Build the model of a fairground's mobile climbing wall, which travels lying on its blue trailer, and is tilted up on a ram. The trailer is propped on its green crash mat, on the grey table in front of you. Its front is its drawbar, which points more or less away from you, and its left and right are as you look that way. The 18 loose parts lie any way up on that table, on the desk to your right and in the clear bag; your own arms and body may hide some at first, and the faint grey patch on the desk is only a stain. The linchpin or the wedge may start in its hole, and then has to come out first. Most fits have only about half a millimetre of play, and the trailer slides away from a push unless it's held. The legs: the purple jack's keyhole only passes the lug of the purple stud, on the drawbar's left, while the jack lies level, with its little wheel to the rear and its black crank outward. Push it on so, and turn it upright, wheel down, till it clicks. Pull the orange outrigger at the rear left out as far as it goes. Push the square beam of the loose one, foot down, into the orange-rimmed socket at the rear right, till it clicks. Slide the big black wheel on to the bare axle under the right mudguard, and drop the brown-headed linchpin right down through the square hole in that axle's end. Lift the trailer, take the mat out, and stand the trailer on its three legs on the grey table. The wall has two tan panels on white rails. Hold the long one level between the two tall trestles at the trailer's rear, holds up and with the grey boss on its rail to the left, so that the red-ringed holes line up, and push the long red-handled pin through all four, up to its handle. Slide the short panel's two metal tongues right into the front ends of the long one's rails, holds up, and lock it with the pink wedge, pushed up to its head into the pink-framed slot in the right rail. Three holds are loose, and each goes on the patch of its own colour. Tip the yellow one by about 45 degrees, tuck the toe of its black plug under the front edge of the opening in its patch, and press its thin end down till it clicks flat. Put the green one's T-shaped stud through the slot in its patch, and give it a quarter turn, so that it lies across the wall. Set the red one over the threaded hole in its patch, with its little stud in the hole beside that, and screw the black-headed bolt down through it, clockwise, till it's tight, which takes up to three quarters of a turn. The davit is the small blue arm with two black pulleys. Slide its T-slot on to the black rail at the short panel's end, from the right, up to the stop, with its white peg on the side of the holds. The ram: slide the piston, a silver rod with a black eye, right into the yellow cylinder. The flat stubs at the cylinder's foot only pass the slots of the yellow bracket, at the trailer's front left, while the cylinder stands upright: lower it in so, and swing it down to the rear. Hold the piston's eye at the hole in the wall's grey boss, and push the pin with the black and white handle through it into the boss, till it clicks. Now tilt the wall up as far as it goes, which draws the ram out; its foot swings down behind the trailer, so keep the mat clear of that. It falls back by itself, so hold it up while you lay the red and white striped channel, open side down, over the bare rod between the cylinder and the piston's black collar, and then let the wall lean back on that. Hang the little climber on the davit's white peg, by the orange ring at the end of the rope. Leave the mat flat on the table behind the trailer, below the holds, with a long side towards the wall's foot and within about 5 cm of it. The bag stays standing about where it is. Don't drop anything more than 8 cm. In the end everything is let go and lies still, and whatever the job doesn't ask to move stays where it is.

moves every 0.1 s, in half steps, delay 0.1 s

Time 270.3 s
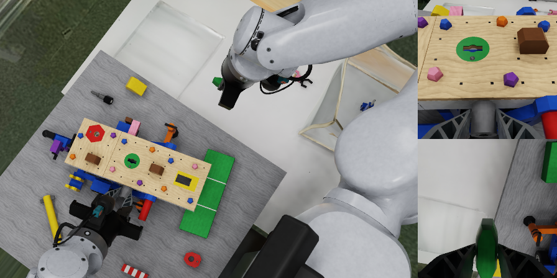C577 R507729328476597507465498406016e596648335 L461751280525570567594500465020e444673166

R361510409495496496490
R369520398496494492490
R377530394495496489490
R392536397495496486490e324528484
R406538408495496486490e342502472
